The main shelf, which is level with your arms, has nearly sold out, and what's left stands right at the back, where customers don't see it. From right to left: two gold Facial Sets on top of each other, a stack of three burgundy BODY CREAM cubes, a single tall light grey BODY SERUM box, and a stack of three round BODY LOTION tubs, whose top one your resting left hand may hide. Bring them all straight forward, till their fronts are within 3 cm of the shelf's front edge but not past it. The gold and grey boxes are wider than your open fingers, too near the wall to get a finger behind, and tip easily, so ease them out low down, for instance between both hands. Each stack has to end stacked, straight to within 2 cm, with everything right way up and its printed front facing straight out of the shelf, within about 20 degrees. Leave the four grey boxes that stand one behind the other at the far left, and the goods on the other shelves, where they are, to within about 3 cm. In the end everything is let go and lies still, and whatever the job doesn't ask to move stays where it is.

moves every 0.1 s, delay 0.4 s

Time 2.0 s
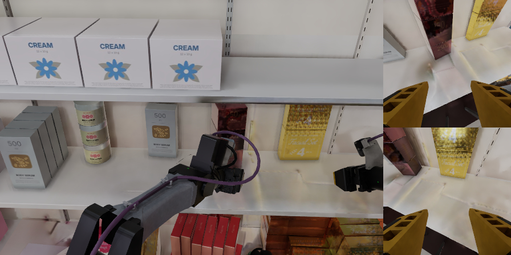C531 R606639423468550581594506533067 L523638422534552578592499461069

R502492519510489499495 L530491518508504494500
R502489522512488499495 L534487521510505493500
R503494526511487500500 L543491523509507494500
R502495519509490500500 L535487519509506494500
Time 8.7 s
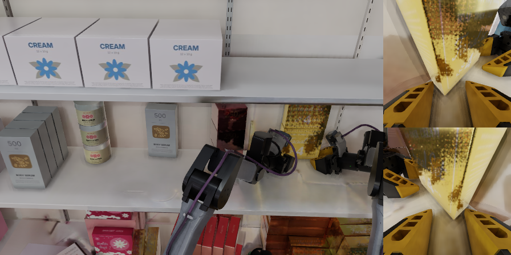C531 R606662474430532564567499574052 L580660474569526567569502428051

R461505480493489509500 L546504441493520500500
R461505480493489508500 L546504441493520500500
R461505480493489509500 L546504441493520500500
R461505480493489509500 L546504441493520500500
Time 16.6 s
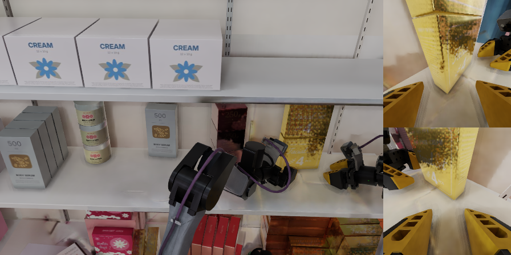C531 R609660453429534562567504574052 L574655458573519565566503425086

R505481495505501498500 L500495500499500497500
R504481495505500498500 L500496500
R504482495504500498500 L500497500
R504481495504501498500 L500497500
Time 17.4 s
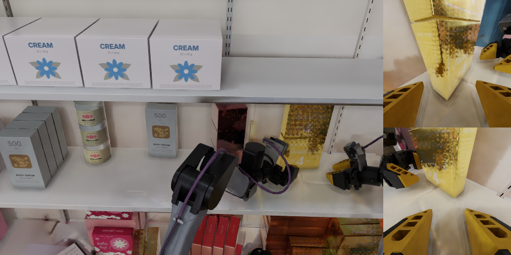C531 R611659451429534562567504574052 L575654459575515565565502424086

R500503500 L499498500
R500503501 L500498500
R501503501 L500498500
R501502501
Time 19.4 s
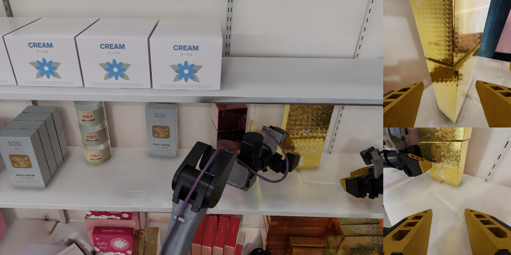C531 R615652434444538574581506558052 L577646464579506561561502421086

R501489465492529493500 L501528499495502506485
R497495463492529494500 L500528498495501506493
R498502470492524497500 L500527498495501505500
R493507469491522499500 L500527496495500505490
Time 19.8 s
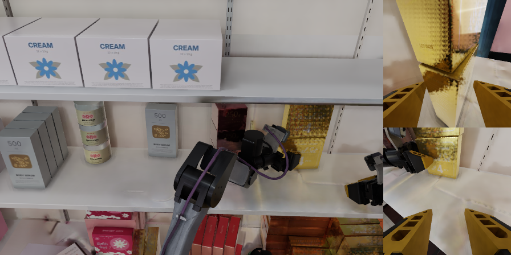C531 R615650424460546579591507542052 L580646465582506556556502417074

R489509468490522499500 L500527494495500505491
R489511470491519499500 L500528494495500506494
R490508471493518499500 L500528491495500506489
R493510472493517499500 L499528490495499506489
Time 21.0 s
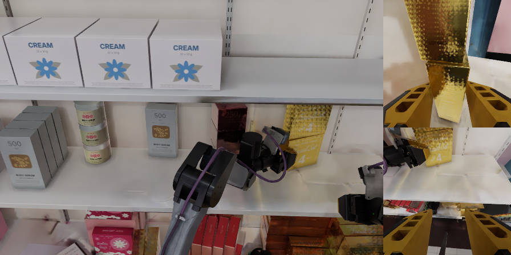C531 R602644399498557582600502501052 L579646463584504554554502416048

R506504500500505497500 L498473492
R505499501501503497500 L498463494503498500490
R504495502503502498500 L498454495505498498490
R503495503503501498500 L499450492506499498490
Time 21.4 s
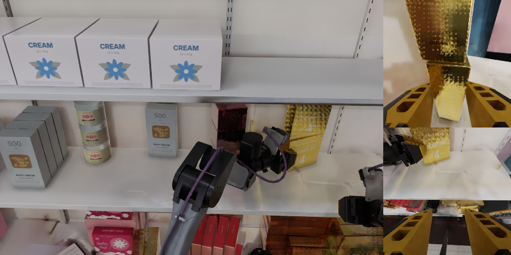C531 R603646398500560580600503498052 L579646462584506554554502416046

R502495503 L499447491507501497490
R501497502 L499449485508504497490
L499451479509506497490
L500453469510511496490
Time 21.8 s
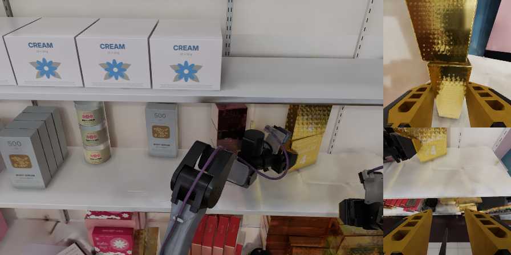C531 R604647397503561579600502495052 L580645460584510553553500415044

L500456460511515496490
L501459453511519496490
L503461449512521496490
L503464447512522496490
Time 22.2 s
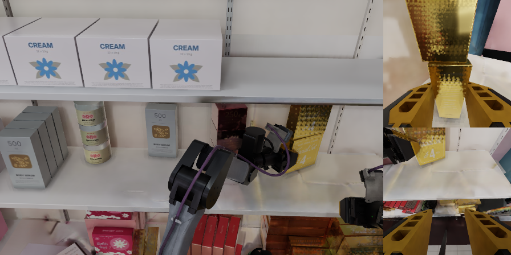C531 R604646398504559581600501494052 L579644458585513551552498414042

L503468446511523496490
L503473445510523496490
L503478446509523496490
L503478456508519496490
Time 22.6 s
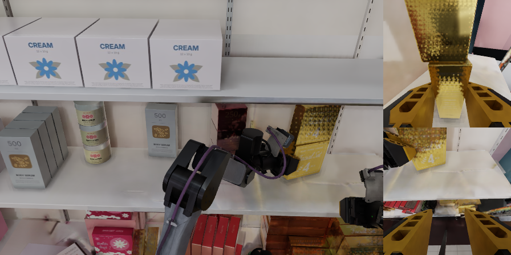C531 R604646398504559581600501494052 L579643448591515539540498408042

L504480458507518496490
L504483459507517497490
L503485459506516497490
L504485462506515497490
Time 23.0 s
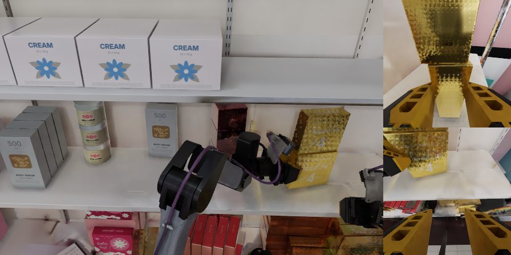C531 R604646398504559581600501494052 L579644437596515524524499403042

L505486464505514497490
L505486466505513498490
L504487467504513498490
L503488467504512498490
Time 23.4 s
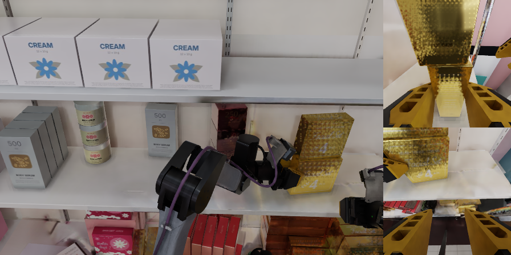C531 R604646398504559581600501494052 L578645432598514515515500401042

L503488469503512498490
L503489469503511498490
L503490468503512499490
L502490471503510499490
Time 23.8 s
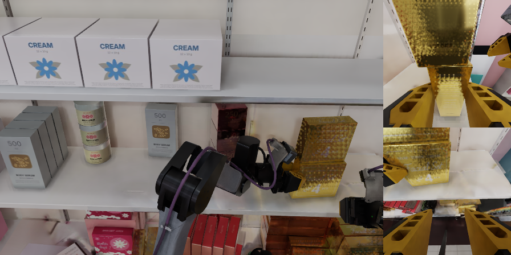C531 R604646398504559581600501494052 L579645428599513509509500400042

L502490472503510499490
L502490475502509499490
L502490476502508499490
L502490477502508499490
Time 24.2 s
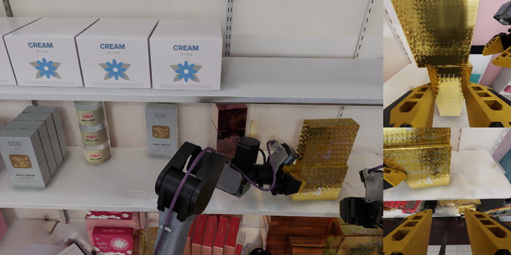C531 R604646398504559581600501494052 L579645426599513506506501400042

L502490477502508499490
L502490480502507499490
L501490488502504498490
L499491498503501498490
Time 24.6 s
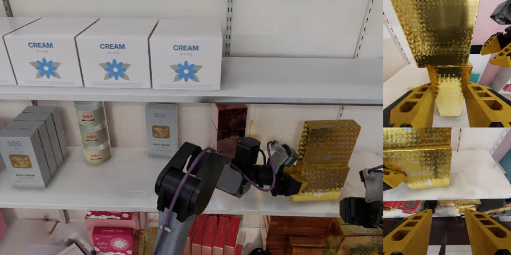C531 R604646398504559581600501494052 L579645424599513504504501400042

L498490505503498498490
L499490507503497498490
L499491506503498498490
L499491506503498498490
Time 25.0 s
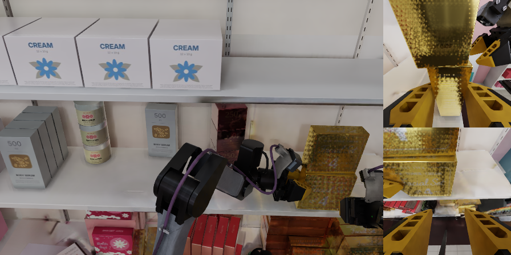C531 R604646398504559581600501494052 L580645417599514495495500400042

L500492506503498498490
L500493505503498498490
L500493505503498498490
L500494505503498498490
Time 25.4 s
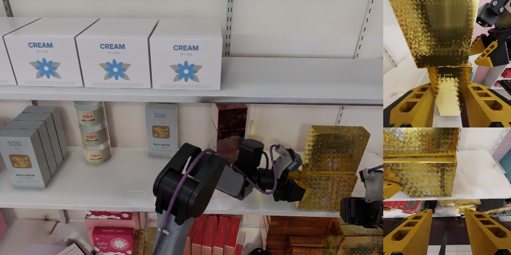C531 R604646398504559581600501494052 L580645417599514495495500400042

L500494505503498498490
L500495505502498499490
L500496504
L500497503
L501498502
L501498501
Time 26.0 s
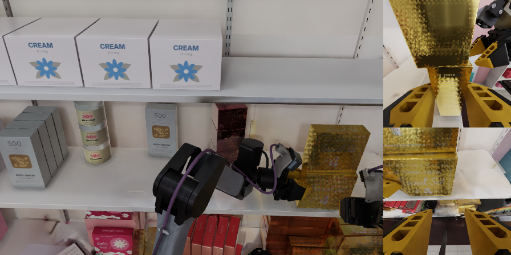C531 R604646398504559581600501494052 L580644417599513496495502400042

L501498500
L501498500
L501498500
L501498500
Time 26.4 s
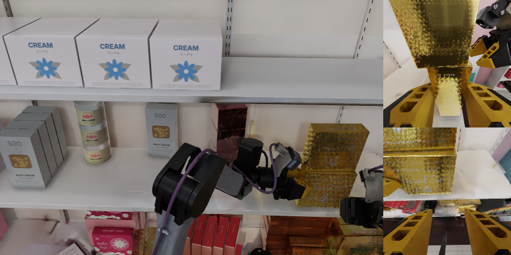C531 R604646398504559581600501494052 L580643418599513497497502400042

hold
hold
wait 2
L500507499499500499490
L500512500499500498490
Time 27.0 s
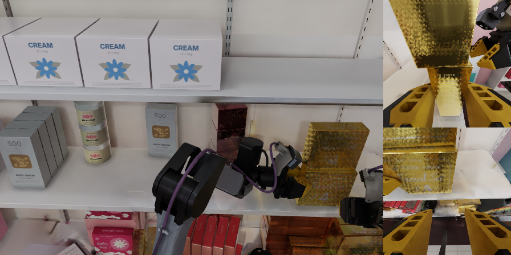C531 R604646398504559581600501494052 L580643418599512497497503400042

L500519500498500496490
L500530499496500496490
L499542498494500498490
L500553499491501501490
L499558499489501504490
L499555498490501505490
L498552496490501505490
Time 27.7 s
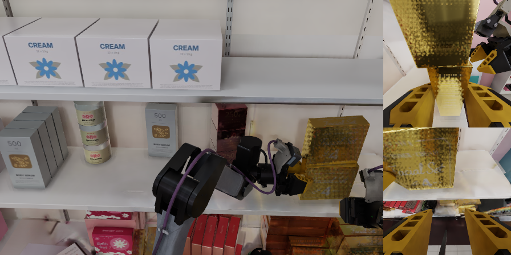C531 R604646398504559581600501494052 L580639419600505498498509400042

L497551496490501506490
L497552496488501507490
L496556495486500509490
L496558495485500509519
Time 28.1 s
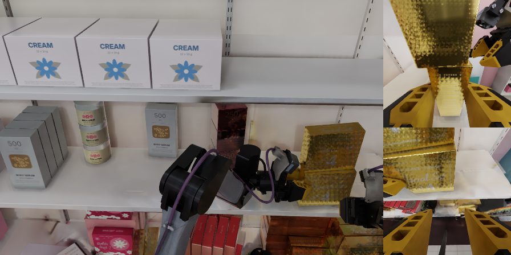C531 R604646398504559581600501494052 L581645419600504498498507400042

L496560495484500510519
L496559495483500510533
L496564495480500513520
L493563495480500513524
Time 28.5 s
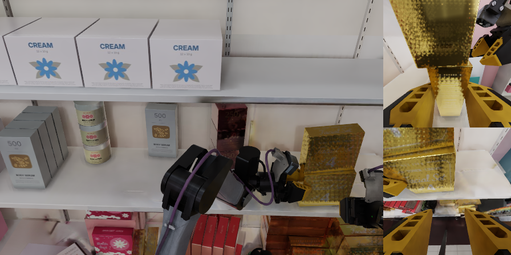C531 R604646398504559581600501494052 L581645419600502498498509400043

L490560495480500513515
L483555495480500513507
L476550495481501512500
L467542494483501511500
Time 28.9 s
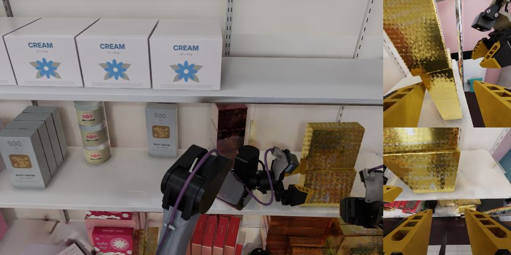C531 R604646398504559581600501494052 L581643419600499498498513401082

L462535493485502510500
R487503500501497501495 L460538492484500510493
R473507501502495501495 L461545491482498512493
R462508502503493502495 L461553491479497513485
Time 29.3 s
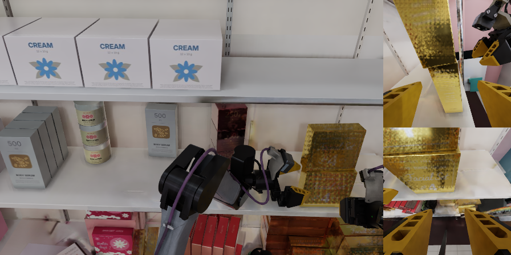C531 R604646398504559581600501494052 L577643421600500499499512401092

R461505503504495502500 L461555492478496513488
R465500506505498502500 L459556494477495513494
R481496508505502502500 L471558493476497512500
R483494509506504502500 L472558492476497512489
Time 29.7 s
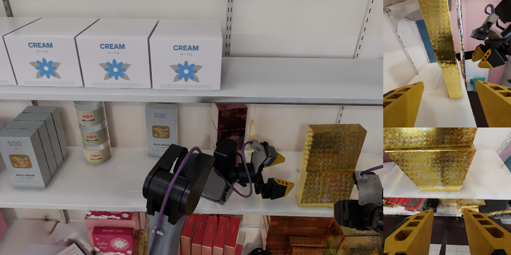C531 R598648398498559580600501502047 L565637422600498503503517401083

R479493511506504502500 L470558491475497512489
R466494511507500502500 L461558492474495512495
R479493511506503503500 L471556492474497510500
R482492512507506503500 L472557491474497509491
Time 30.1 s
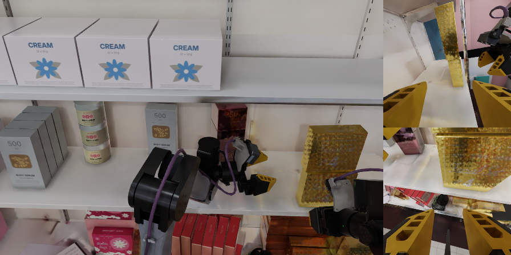C531 R584651397488559580599502513045 L554635423600500510509518402072

R478493514506505503500 L470560490473497509491
R465495513506501503500 L462559491472496509495
R478495513505503503500 L471555490473497508500
R478493514506504504500 L473555488473498507493
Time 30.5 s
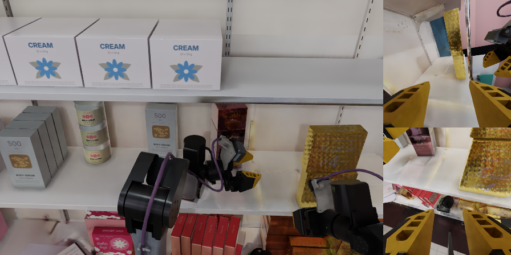C531 R573650397483557581598502519045 L544635424599502516516519403062

R473491515506504504500 L472557487472498506493
R462491515507501505500 L463557489471496506500
R473490515506502504500 L473556488472497505500
R474483518508503506500 L475556486471498503494
